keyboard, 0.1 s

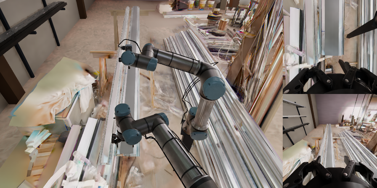R -68 585 1020, -1 53 85, 100 -1 2, 87. L -82 880 531, 0 100 -2, 100 0 1, 88. Camera 1912, 1 66 75, 100 -1 0

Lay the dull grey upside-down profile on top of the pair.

esc
